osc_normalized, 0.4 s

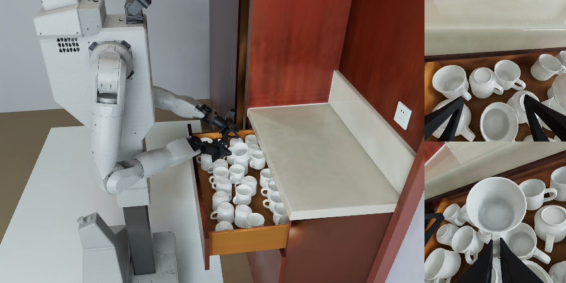R 483 28 176, 86 23 -46, 4 -92 -38, 9. L 553 195 179, 82 -24 -52, -21 -97 12, 80. Base. Camera 197 -1549 1342, 10 82 -56, 99 -13 0

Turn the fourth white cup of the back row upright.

[0.052, 0.045, -0.039, -0.380, -0.117, -0.011, 1.00, 0.001, -0.005, 0.004, 0.000, 0.000, 0.000, -0.79, 0.000, 0.000, 0.000]
